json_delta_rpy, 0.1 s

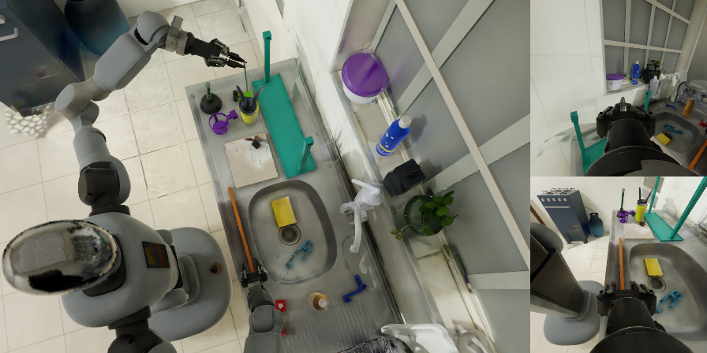R 316 -57 51, 1 70 -72, 100 -1 0, 37. L 481 522 396, 83 -49 -26, -50 -86 2, 16. Camera 347 -166 1444, 8 28 -96, 96 -29 0

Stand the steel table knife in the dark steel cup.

{"right": {"grip": 0.35}, "left": {"position": {"x": -1.3, "y": 1.0, "z": -9.0}, "rotation": {"roll": 0.2, "pitch": -0.1, "yaw": 0.0}, "grip": 0.00}}
